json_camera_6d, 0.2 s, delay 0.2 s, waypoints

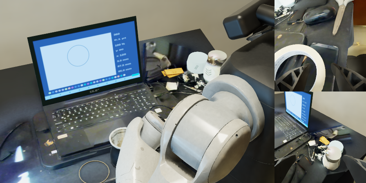R 364 -182 1262, -76 25 60, 37 -60 71, 82. L 127 151 1205, 42 19 89, 63 64 -44, 36. Camera 922, 0 -77 -64
{"right": {"position": [0.364, -0.182, 1.262], "rotation": [-0.540, -0.758, -0.365, 0.368, -0.603, 0.708], "gripper": 0.082}, "left": {"position": [0.127, 0.151, 1.205], "rotation": [0.647, -0.747, -0.153, 0.634, 0.638, -0.437], "gripper": 0.036}}

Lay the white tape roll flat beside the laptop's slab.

{"right": {"position": [0.364, -0.182, 1.262], "rotation": [-0.540, -0.758, -0.365, 0.368, -0.603, 0.708], "gripper": 0.082}, "left": {"position": [0.129, 0.153, 1.211], "rotation": [0.646, -0.747, -0.154, 0.634, 0.639, -0.436], "gripper": 0.000}}
